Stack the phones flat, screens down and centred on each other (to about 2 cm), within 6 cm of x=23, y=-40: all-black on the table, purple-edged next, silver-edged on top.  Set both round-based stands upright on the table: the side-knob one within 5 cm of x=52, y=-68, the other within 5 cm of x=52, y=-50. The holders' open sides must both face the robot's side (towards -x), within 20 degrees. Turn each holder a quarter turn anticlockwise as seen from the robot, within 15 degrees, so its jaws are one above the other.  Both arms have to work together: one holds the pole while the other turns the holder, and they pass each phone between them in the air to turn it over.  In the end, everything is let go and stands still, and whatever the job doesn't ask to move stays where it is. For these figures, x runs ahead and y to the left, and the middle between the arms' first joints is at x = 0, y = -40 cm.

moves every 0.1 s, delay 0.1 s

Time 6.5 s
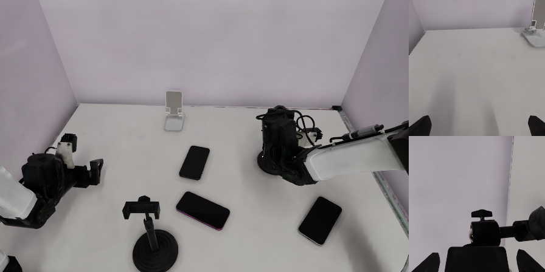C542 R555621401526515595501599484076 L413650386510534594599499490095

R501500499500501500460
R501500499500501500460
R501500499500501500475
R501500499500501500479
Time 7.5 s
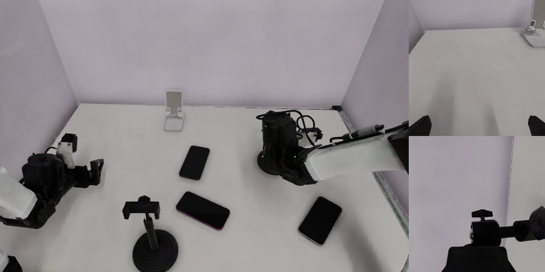C542 R555620400526516595501599484035 L415650386512534593599499488095

R497445498500498500490 L581477506506533492500
R492433496503495502490 L587474507507536491500
R478433487506485505490 L590476505506537491460
R465435479509475508490 L591476502506538491460
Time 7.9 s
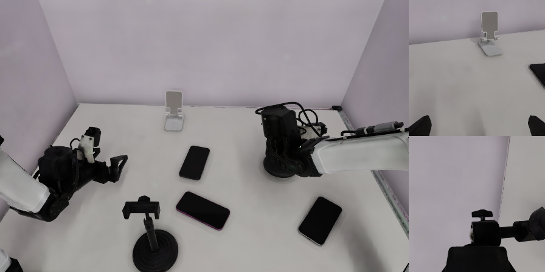C542 R556617398527523594508596475035 L437644388540527588591494460088

R450449470509465509490 L592475500506539491471
R442465463509459508490 L591474499506539491495
R448476469508464507490 L590475498506540491500
R456474478509470508490 L590477496505540491500
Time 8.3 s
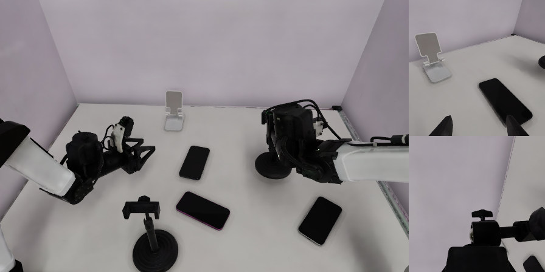C542 R547613389500526597512596474035 L464637391571517569571492430052

R467462490512480510490 L589479494505540492500
R476451497514487512490 L588480492504540492500
R482445500516492512490 L587481491504540493500
R485446501515494512490 L585482490503541493500
